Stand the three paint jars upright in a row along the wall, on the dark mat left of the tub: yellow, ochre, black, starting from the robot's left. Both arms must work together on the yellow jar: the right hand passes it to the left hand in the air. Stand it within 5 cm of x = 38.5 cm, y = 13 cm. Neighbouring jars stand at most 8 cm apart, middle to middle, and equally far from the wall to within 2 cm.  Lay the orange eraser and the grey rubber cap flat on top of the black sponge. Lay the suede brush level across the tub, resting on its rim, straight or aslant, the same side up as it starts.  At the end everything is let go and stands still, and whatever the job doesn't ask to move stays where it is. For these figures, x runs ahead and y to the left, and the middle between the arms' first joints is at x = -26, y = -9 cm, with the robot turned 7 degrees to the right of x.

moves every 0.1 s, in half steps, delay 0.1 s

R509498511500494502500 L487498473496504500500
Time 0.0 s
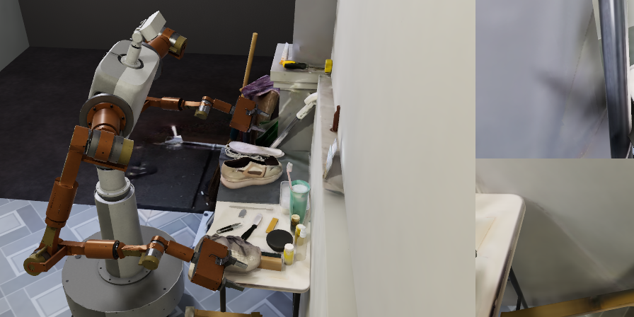C534 R508798524591540489488499401084e359779533 L536792754593535491478535409084e386781782

R517494526500486502500 L472502446492508503500
R519494528500486502500 L470502439490510505500
R514496519500490502500 L480502462494506503500e493492513
R516494522500488502500 L488502459496512502471
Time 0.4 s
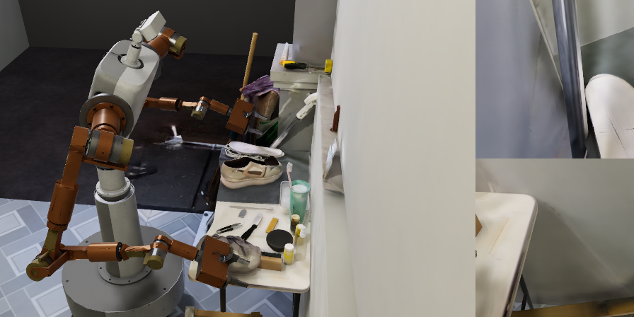C534 R512797528591542496496499400084e362780527 L531790743592535483473527408084e386780783

R521494532500484502500 L488502441496522504471
R519494528500486502500 L491500447496520504491
R521494528500486502468 L501496448499522506500
R524494536500482504468 L508494439499528508500
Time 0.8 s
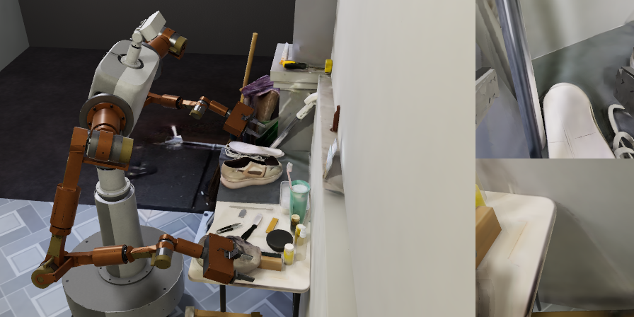C534 R516797534590544505506499400065e368781520 L530790731587538468458522412057e394780793

R519494528498486502488 L509494453500522504500
R519494524498486502500e532504477 L514492456503520506500
R521496532500484504500 L518488444505524512500e627492564
R519494530500486502500 L519484448507522509500e626488552
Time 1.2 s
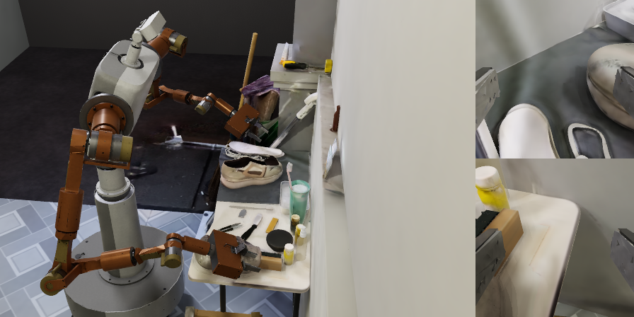C534 R521796540587546515517499401054e375782513 L533788718577543453441519421057e414779804

R519492528500486502500 L521482450509518511500
R519494528500484502500 L523478445510518515500
R519494528498484502500 L524474443509518513500
R521494530498484504500 L527474445512516515500
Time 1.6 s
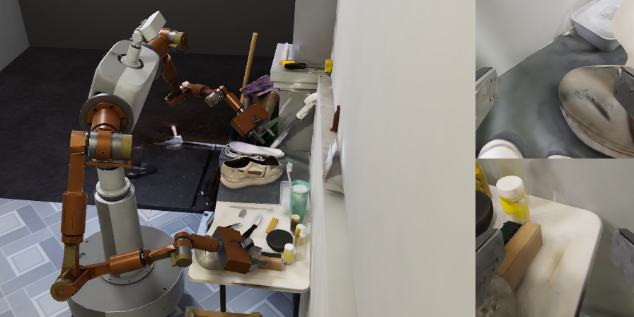C534 R525795546584548524528499404054e384782507 L537784707565554446429516431057e444776808

R521494532498484504500 L529470445512518517500
R519494528498486502500 L527472449510516515500
R519494528498484502500 L527474451510514515500
R519496528498484502500 L525472449510514515500
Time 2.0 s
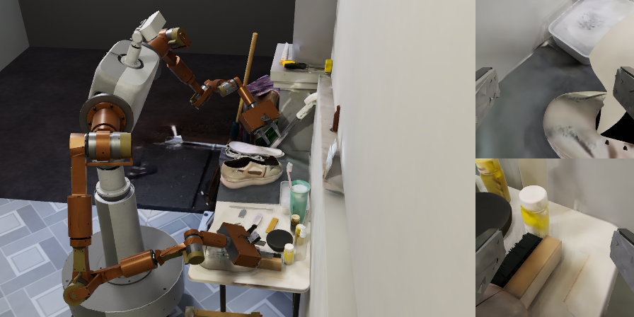C534 R529794553580550533539499408054e393782502 L541780695549567444419510442057e470772801

R517496524500488502500 L524472455507512513500
R510496515500492502500 L515484474505508508500
R507496513498492502500 L512490481505506508500
R507498513498492502500 L510492479505508510500e537490464
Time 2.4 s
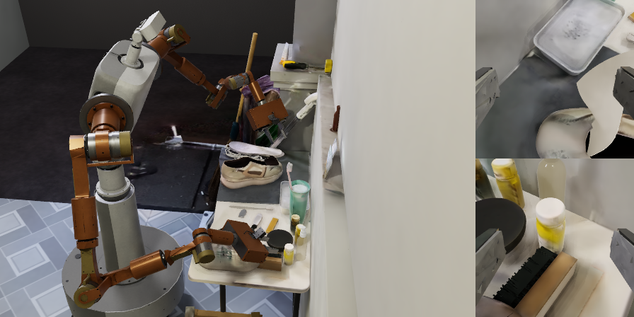C534 R532794556577551538544500410054e400781500 L545775688541572444415507447057e485767794

R507498513500494500500 L512488479503508508500e531492465
R507500511500494500500 L510494483503504508500
R505500510 L507496487503504506500
R503498508498496502500 L505496489
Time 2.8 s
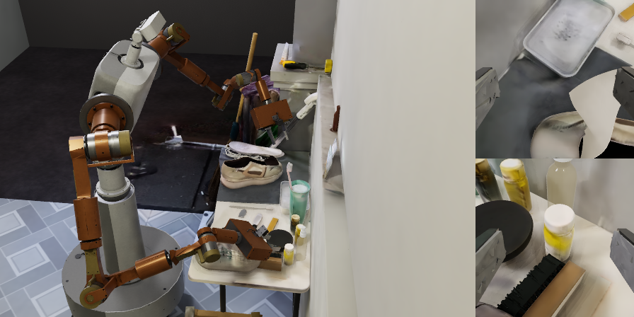C534 R534793559575552541548500412054e404781499 L547773684533576444413503452057e492765788

R501500506 L505498493502502502500
R500500504500496500500 L506500495502502504500
R503500506 L505500493502502504500
R503500506 L503500494
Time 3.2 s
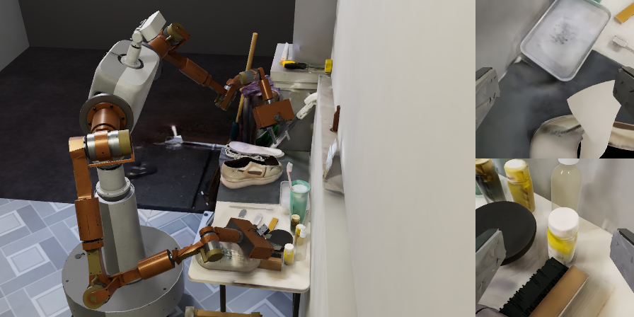C534 R534793560574552543550500414054e406781498 L548772682530577444412501453057e495763785

R500500504500498500500 L503500494502502502500
hold
L502504502
L500504504
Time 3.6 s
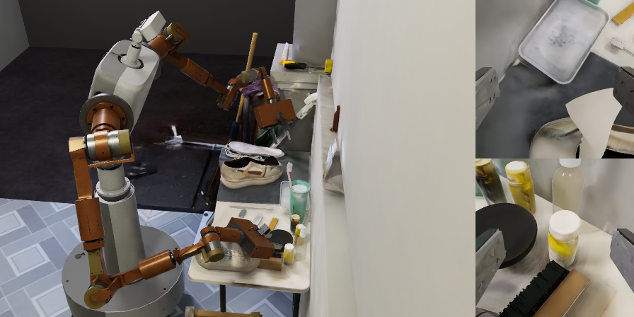C534 R535793560574552543551500414054e407781499 L548771681529578444411500454057e497762784

L500504504
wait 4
R521520508
R537540512
R539538510
R527528509
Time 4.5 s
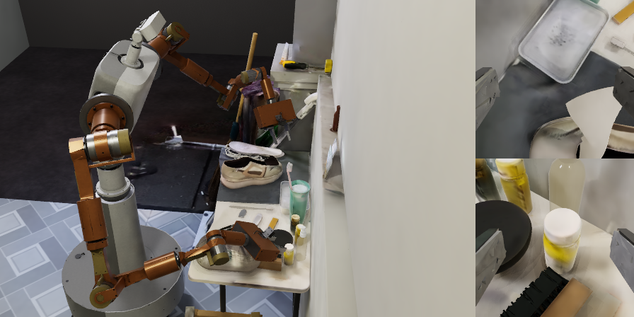C534 R539799562573553543551499414054e410782500 L548771681529578445411501454057e497762784

R521522510
R521518510
R519514508
R513512507
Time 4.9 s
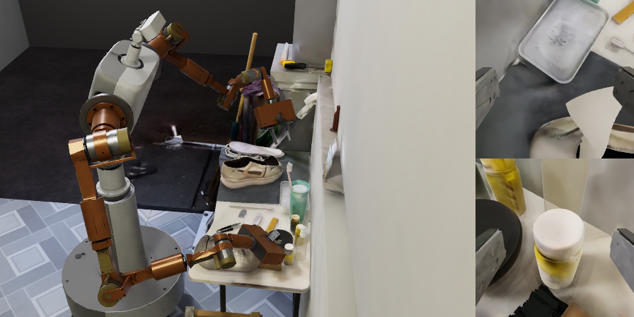C534 R544803564573553543551500414054e413784503 L548771681529578445411501454057e497762784

R511510505
R508508503
R506506503
R506506503
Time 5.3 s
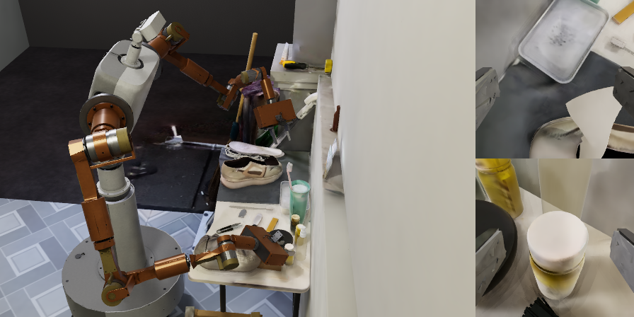C534 R546805565573553543551500414054e415784505 L548771681529578445411500454057e497762784

R508506503
R508506503
R504504504
hold
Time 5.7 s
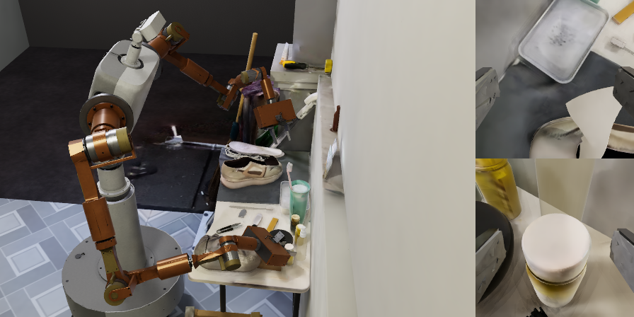C534 R548807566573553543551500414054e416784506 L548771681529578445411500454057e497762784

hold
hold
hold
R500500500500500500460
R500500498500500500460
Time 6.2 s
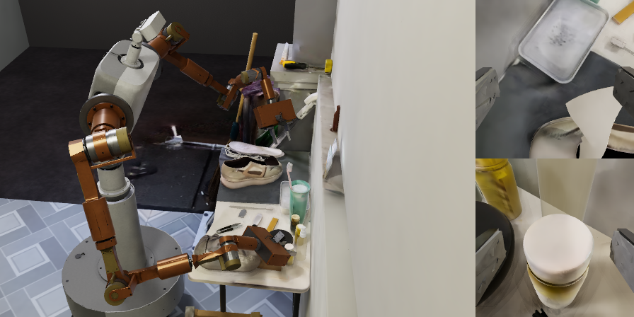C534 R548807566573552543551500414032e416785506 L548771681529578445411500454057e497762784

R500500500500500500468
R500500500500500500470
R500500500500500500470
R500500500500500500470
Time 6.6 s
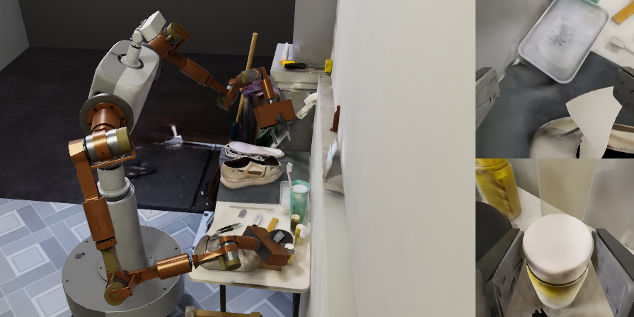C534 R548807566573552543551500414032e417784506 L548771681529578445411500454057e497762783

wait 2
R506470503500498500490 L492510485502510502500
R511442509500496500490 L485518469502520502500
R507460507 L490512481500512500500
R503470514500496500490 L490510483502512500500
R503462526500494500490 L483518472504520502500
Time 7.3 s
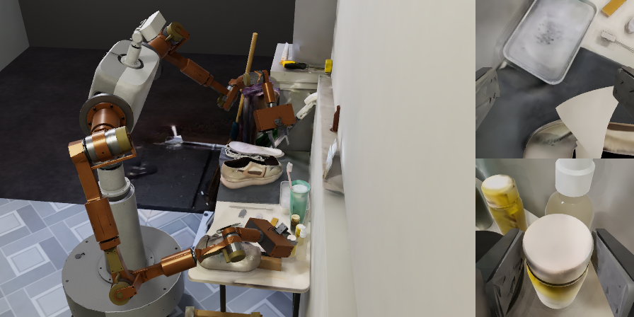C534 R549799568571554545554500416032e422784506 L546775677522580444406501465057e498761781

R496460543500490500490 L483520468502522502500
R488468556500486500490 L483520468502522502500
R484480564500484500490 L485518473502520502500
R483490566500484500490 L488514477502516500500
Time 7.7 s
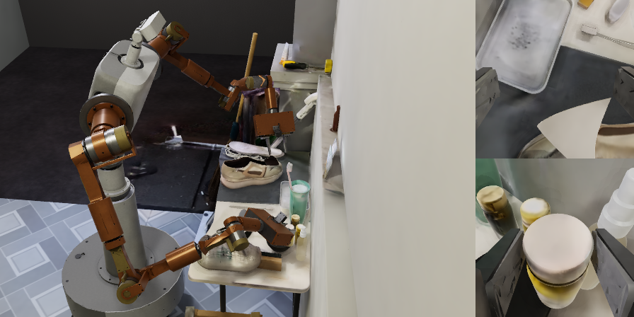C534 R547792578567553551561499421032e427784507 L542780670511581442402500481057e500761778

R483490566502486500490 L490514479502514500500
R483494568502486500490 L490514479502514500500
R483498568500484500490 L490514481502514500500
R483500568500484500490 L490514481502514500500
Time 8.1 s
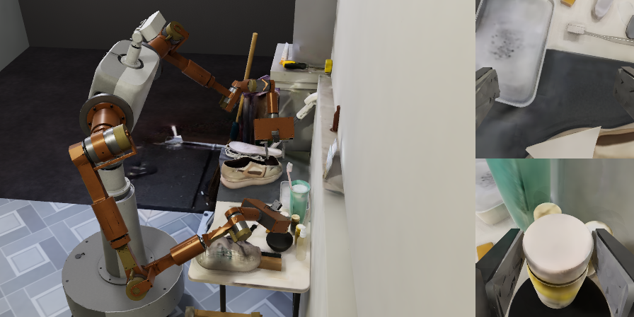C534 R544791591562553558569500428032e430785511 L540782667506582443400501491057e501760775

R490498543500490498490 L495508488500508500500
R488500543500490500490 L493508489500510500500
R482502560500486500490 L490514483502514500500
R483498566500486500490 L490514481502514502500
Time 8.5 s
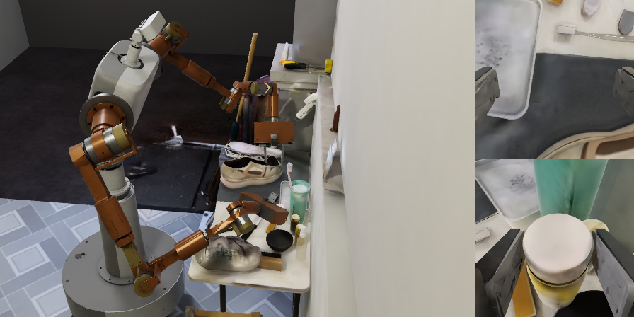C534 R540791605555553565576499436032e434785516 L538785663500582443400501501057e502760772

R488500543500490500490 L495508486500508502500
R488498543502490500490 L495508486500508500500
R484500562500486500490 L490512485502512500500
R483500568500484500490 L490512481502514500500
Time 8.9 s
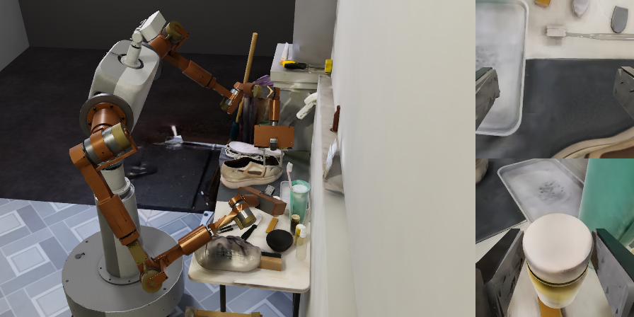C534 R537791616549553569582499443032e437786521 L536788660495583444400500509057e503759769

R489498545502490500490 L495508486502510500500
R488500543500490500490 L493508489502508500500
R484502562500484500490 L490512483502512500500
R484500564500484500490 L490514483502514500500
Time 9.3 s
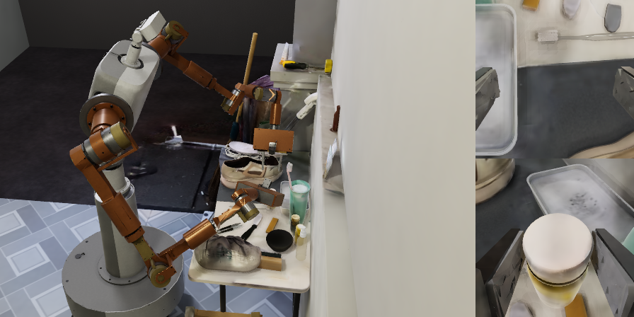C534 R534792626543553573587499450032e441786526 L535790657491584446401500516057e504759766

R488498543500488500490 L495508488500510500500
R491500535502488500490 L495506490500508500500
R494502537500488500490 L495508488502508500500
R495500533500490500490 L495506490502506500500e496504484
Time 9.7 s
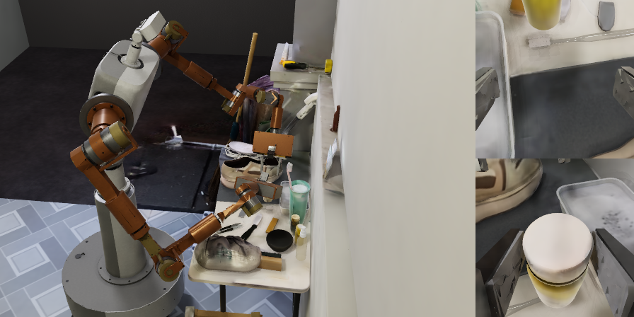C534 R532792636535553577591499459032e445786531 L533792654487584447403500524057e505758763

R495498527502492500490e507502525 L495504492500504500500e495506488
R496500519500494500490e502502524 L495504492500504500500
R496500517500494500490 L497504494
R497500514 L498502496500502500500
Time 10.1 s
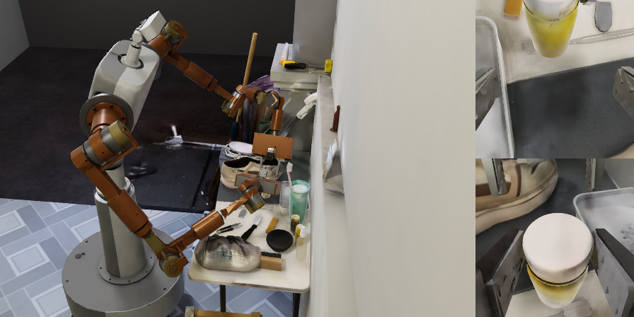C534 R530792642530553579594499465032e447786535 L532793653485584448404500527057e505758760

R497500510500496500490 L498502498500504500500
R497500510 L500502496
R499500510500496500490 L500502496
R499500510e500502520 L498502498500502500500
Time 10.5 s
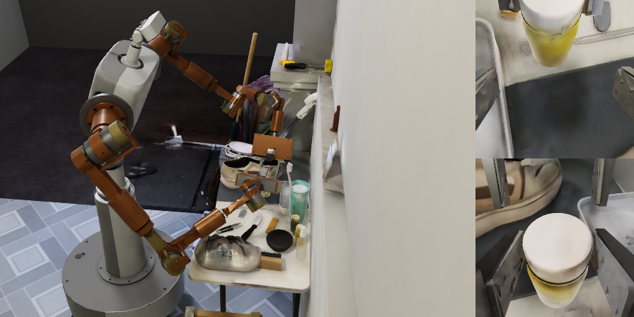C534 R530792644528553580595499467032e448786537 L532794652485584449404500529057e505758759

R499498508500498502490e494504523 L498502498
R498498504
hold
hold
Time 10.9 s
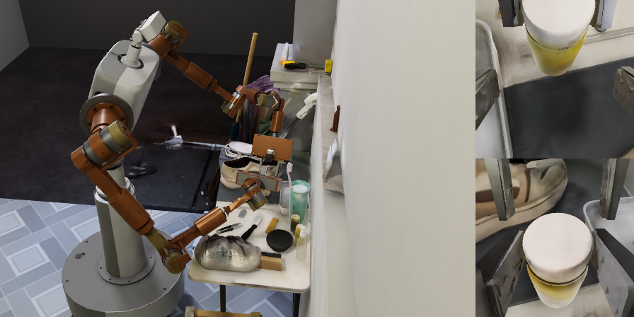C534 R530792645526553581595500469032e448786539 L532794652484584449405500530057e505759758

hold
L497512486
L494524479
L492522479
L494518482
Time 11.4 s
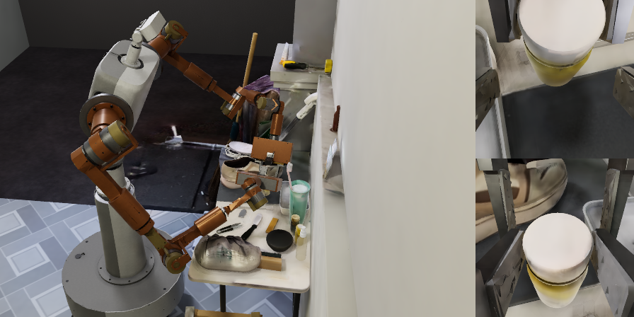C534 R530792645526553581595500469032e448786539 L531797648484585449405500530057e504759756

L495514486
L495512490
L497510492
L499508492
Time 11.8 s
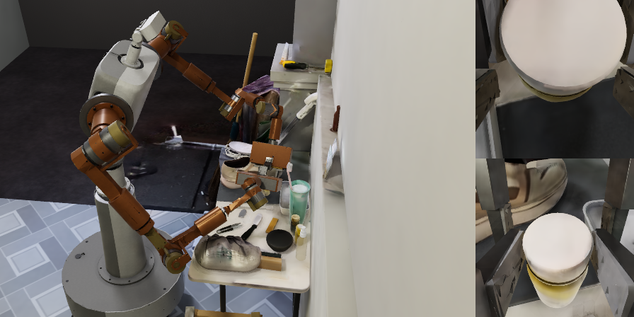C534 R530792645526553581595500469032e448786539 L530800646484584449405500530057e504760754

L497506492
L497506494
L497508494
L497506494
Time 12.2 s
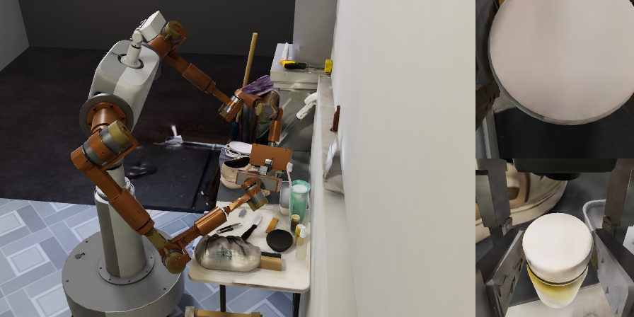C534 R530792645526553581595500469032e448786539 L530801644484584449405500530057e503761753

L500502498500500500460
L502500500500500498460
L500500500500500500464
L500500500500500500467
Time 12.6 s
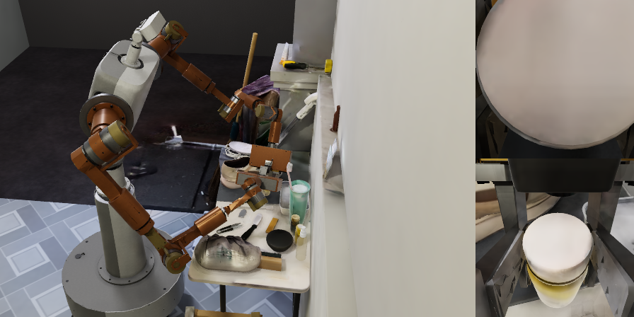C534 R530792645526553581595499469032e448786539 L530801644484585449405501530034e503761753

L500500500500500500467
L500500500500500500467
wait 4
R498500500500500500519
R500500500500500500519
R500500500500500500511
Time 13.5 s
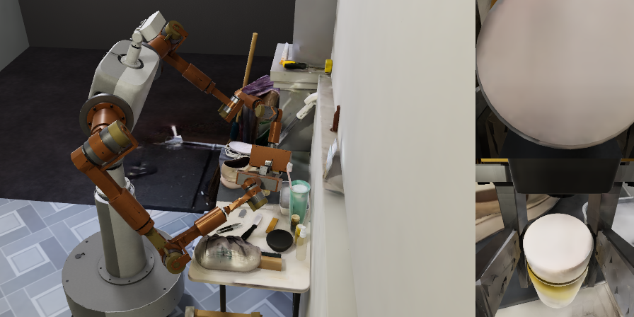C534 R530792645526553581595499469051e448786539 L530801644484584449405501530034e503761753

hold
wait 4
R497494488 L511486525500490500490
R493488475500502500500 L521470548500480500490
R496490478 L518476540502482500490
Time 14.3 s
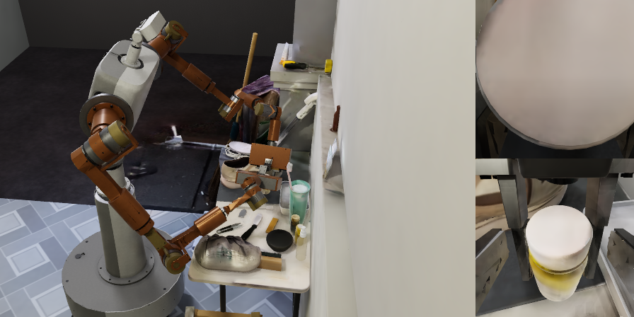C534 R529790643527552581595500469050e448786538 L531798648488584448403500523034e503761756

R497496474500508500500 L517478528502478500490
R500494464500512500500 L521474528500468500490
R502498458500516500500 L521476524500466500490
R506502457500520500500e459514492 L525480524502466500490
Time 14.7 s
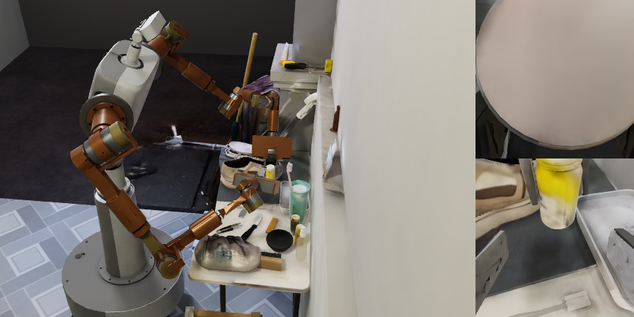C534 R529788636534552579592500461050e443787535 L536793654499585447400500501034e501762763

R508506459500522500500e458514498 L526482521502466498490
R510506459500524500500 L526486521500466500490
R508506461498522500500 L526488523500464500490
R510508461498522500500 L529490527502464500490
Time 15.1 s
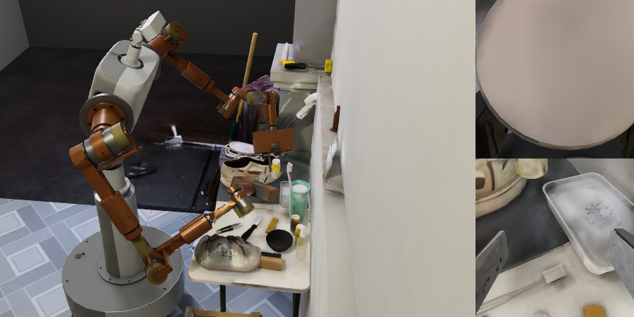C534 R531790627546553571584500446050e435789533 L542790659514585449403500474034e500764765

R511506465500522500500 L531496529500466500490
R511508465500522500500 L533498531500466500490e482518500
R510508463500524500500 L532502537500466500490e480518500
R511508465500524500500 L530506537500466500490
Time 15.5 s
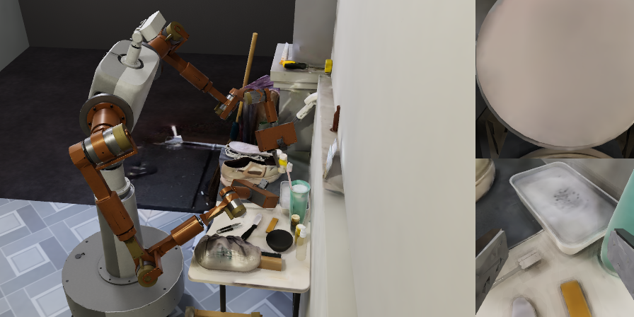C534 R534791620557553563575499433050e429791534 L548789666525586455412500452034e497766766

R511508467500522500500 L532514543500464500490
R511506465500522500500 L533516547500464500490
R511508465500522500500 L529520549500466500490
R511508467500522500500 L529520547500466500490
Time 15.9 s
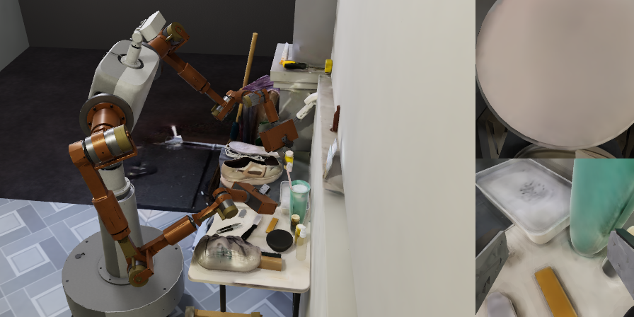C534 R537792611568553551560499420050e421793538 L556792676538585464431500428034e493769768

R511508467500522500500 L527522546500466500490
R511508467500522500500 L525522544500466498490
R511508467500524500500 L524522540500464500490
R513508467500524500500 L522524538500464500490
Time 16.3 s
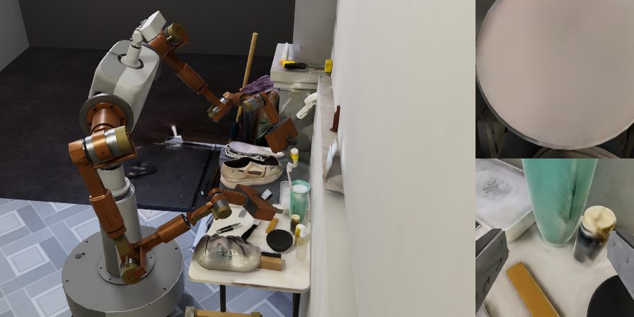C534 R540794604576553538545499411050e416794544 L562797686546585475453500412034e489772768

R513508467500522500500 L522522536500466500490
R513508467500522500500 L522522534500466500490
R513508467500522500500 L522524534500464500490e483516476
R513508467500522500500 L520524534502464500490e483514474
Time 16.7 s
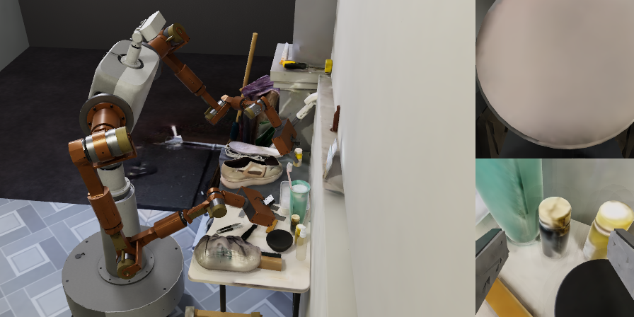C534 R542796597581553526531499405050e412794550 L567801693551585486475499403034e486775766

R515510468500522500500 L517522532500466500490
R517510470500522500500 L519522532500466500490
R514508480500516502500 L519522530500468500490
R511508489500508502500 L517518526500474500490
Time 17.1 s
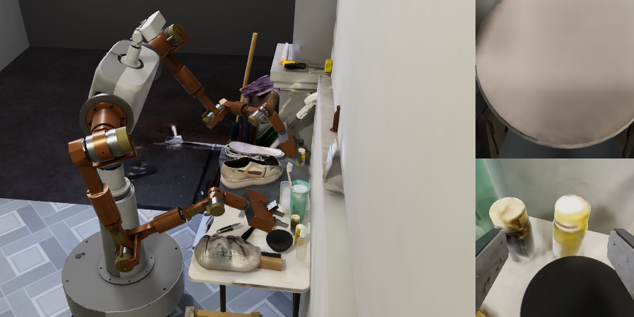C534 R545798590584553513516499401050e410794558 L571806700553585501502500400034e484777761

R509506491500506500500e511502487 L512514521500478500490
R506502495e510502479 L507506509500490500490
R506504499 L505504508500492500490
R508506499 L507508513500488498490
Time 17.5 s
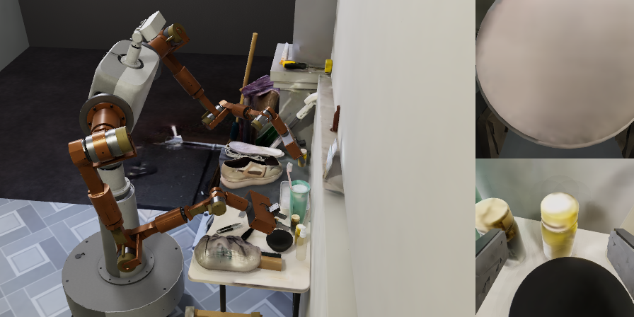C534 R547799589584553510512500401050e411794558 L573809704552585508516499401034e484777759

R508504499 L507508511500490498490
R508504499 L505506510502492500490
R506504499 L505504508500492500490
R506502499 L505504506500492500490
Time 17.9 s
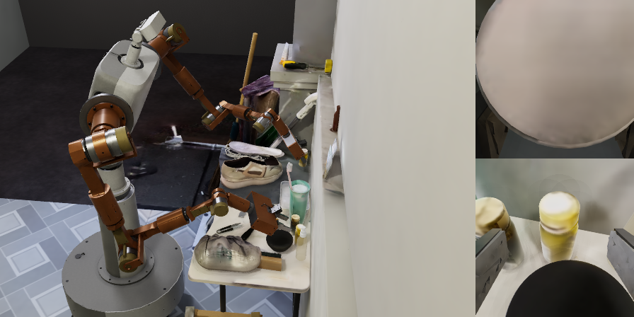C534 R549800589584553510512500401050e413794557 L575810707552585512523499403034e484777758

R506502499e511500485 L505504508500494500490
R506504501e510500483 L505504508500494500490
R504502500500502500500 L503504506
hold
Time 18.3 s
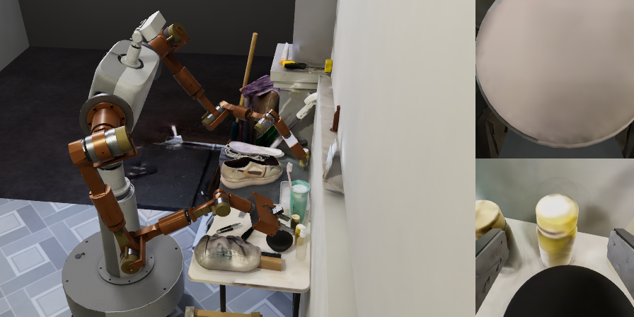C534 R550801588584553509511500401050e414794555 L575811708551585514527500404034e484777757

hold
hold
hold
R516508500 L500508500
R530516501 L500514500
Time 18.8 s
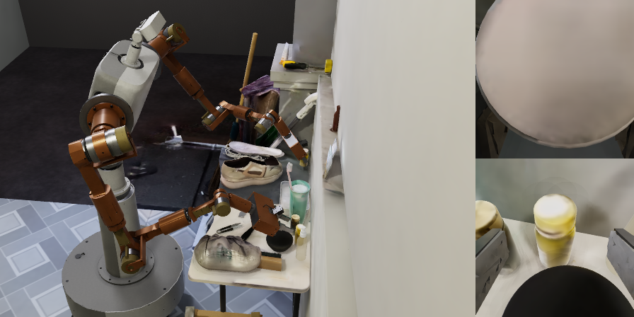C534 R551801588584553509511500401050e415793556 L576811708551584515528500404034e484777757

R530514503 L500514500
R520508502 L500510500
R514506503 L500508500
R514508503 L500508500
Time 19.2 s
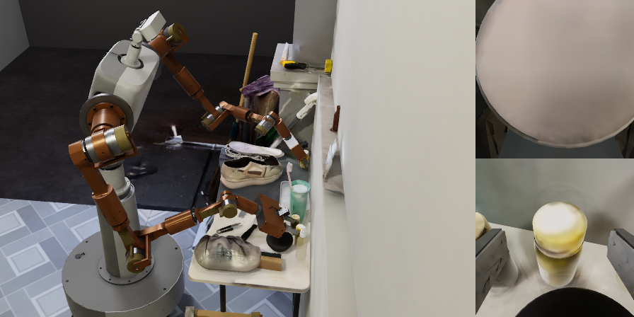C534 R556804589584553509511500401050e419793556 L576813708552584515528500404034e484777757

R514508503 L500508500
R510504503 L500506500
R508504503 L500506500
R508504501e509500491 L500506500
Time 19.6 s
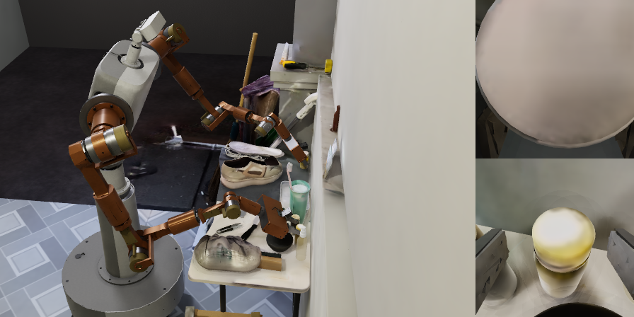C534 R558805590584553509511500401050e421793556 L576815708552584515528500404034e483777757

R508504501e509500489 L500504500
R508504501 L500504500
R506502501
hold
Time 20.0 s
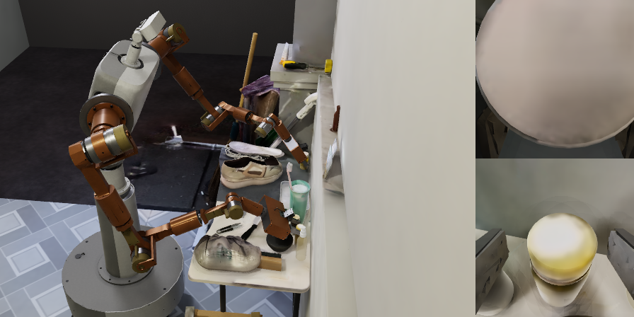C534 R560806590584553509511500401050e423793555 L576816708551584515528500404034e483778757

hold
hold
hold
R500500500500500500460 L500500500500500500514
R500502500500500500460 L500500498500500500510
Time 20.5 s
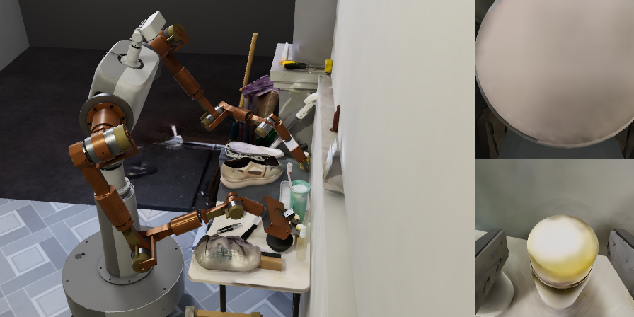C534 R560806590584553509511500401032e423793556 L576816708552584515528500404039e483778757

R500500500500500500469
R500500500500500500470
R500500500500500500470
hold
